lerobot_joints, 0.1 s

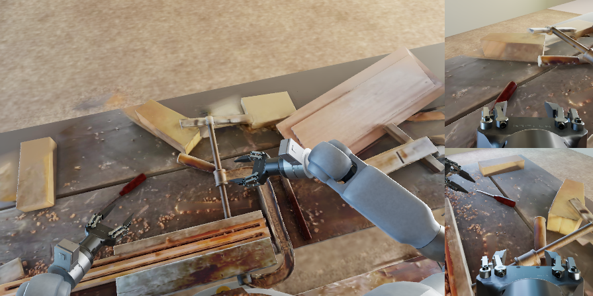R joints -51 32 8 115 33 -36 -37, 438 -121 156, 37 67 -65, 88 -48 1, 63. L joints 92 -46 -40 -119 -26 24 25, 417 229 105, 69 -47 -54, -60 -80 -6, 63. Camera 107 1 965, 45 -12 -88, -25 -97 0
{"right_j1.pos": -51.2, "right_j2.pos": 31.7, "right_j3.pos": 8.4, "right_j4.pos": 114.5, "right_j5.pos": 32.9, "right_j6.pos": -35.6, "right_j7.pos": -36.8, "right_grip.pos": 61, "left_j1.pos": 91.7, "left_j2.pos": -45.6, "left_j3.pos": -40.1, "left_j4.pos": -119.0, "left_j5.pos": -26.0, "left_j6.pos": 24.1, "left_j7.pos": 25.0, "left_grip.pos": 61}

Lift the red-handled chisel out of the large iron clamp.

{"right_j1.pos": -39.1, "right_j2.pos": 35.8, "right_j3.pos": -0.8, "right_j4.pos": 109.8, "right_j5.pos": 29.8, "right_j6.pos": -37.3, "right_j7.pos": -41.9, "right_grip.pos": 60, "left_j1.pos": 84.5, "left_j2.pos": -39.6, "left_j3.pos": -35.4, "left_j4.pos": -113.8, "left_j5.pos": -28.7, "left_j6.pos": 25.0, "left_j7.pos": 28.0, "left_grip.pos": 60}
